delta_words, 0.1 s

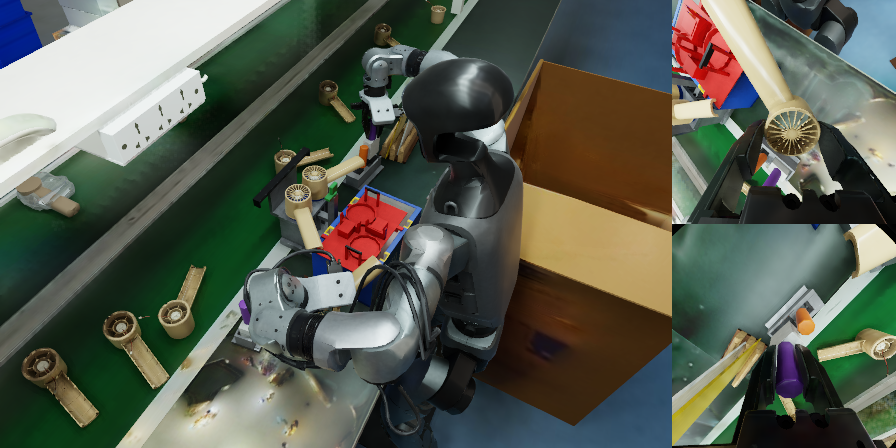R 86 680 916, 0 99 -11, -99 -2 -17, 20. L -30 667 417, 34 86 37, 16 34 -93, 55. Camera 801, 0 74 67, 100 0 0

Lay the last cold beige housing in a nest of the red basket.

R left 4 down 6 away 1 tipaway 1 close 20 L left 1 up 25 away 33 tipaway 11 ccw 4 tipright 6 close 41
